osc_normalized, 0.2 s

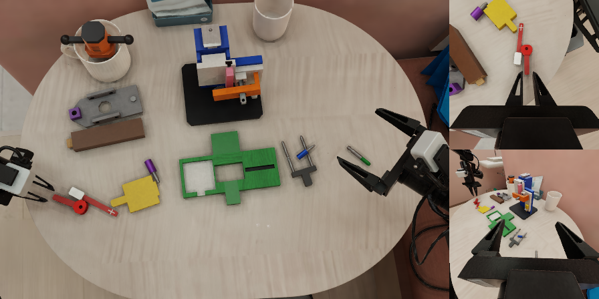R 361 -210 174, 66 73 -20, 74 -67 -1, 96. L 330 344 40, -27 -60 -75, -91 41 0, 19. Camera 159 26 910, 26 -1 -97, -6 -100 0

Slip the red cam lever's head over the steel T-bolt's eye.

[0.003, -0.006, 0.000, -0.001, -0.010, -0.003, -0.92, -0.010, -0.050, -0.075, 0.002, -0.027, 0.014, 0.62]
